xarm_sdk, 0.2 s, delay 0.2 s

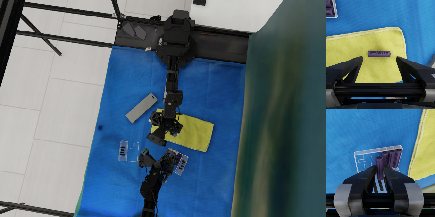R 67 -109 37, 28 25 -93, 21 93 32, 13. L 5 45 52, -7 -17 -98, -95 30 2, 65. Camera 25 -94 1302, -3 18 -98, 99 16 0
right.set_servo_cartesian([66.7, -109.4, 36.6, 161.1, 12.1, 163.3])
right.set_gripper_position(161)
left.set_servo_cartesian([5.4, 45.4, 51.7, 179.1, -10.8, -107.5])
left.set_gripper_position(828)

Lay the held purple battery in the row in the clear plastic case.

right.set_servo_cartesian([67.2, -109.6, 29.1, 161.2, 12.1, 163.3])
right.set_gripper_position(73)
left.set_servo_cartesian([6.2, 45.4, 30.9, 179.1, -10.8, -108.0])
left.set_gripper_position(850)
